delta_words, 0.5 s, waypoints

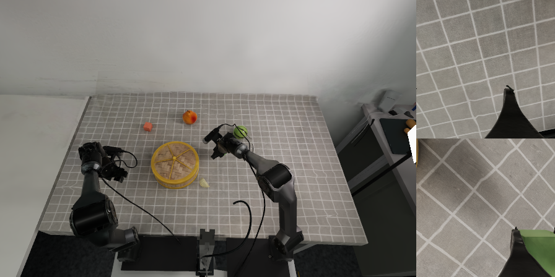R 90 956 587, -2 92 40, 72 -27 65, 30. L -360 890 399, 4 100 2, 98 -4 -22, 45. Camera 1023, 2 83 56, 100 -3 0

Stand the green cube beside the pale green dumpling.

R left 4 down 15 near 141 tipaway 2 tipleft 1 close 3 L away 1 tipaway 0 open 1
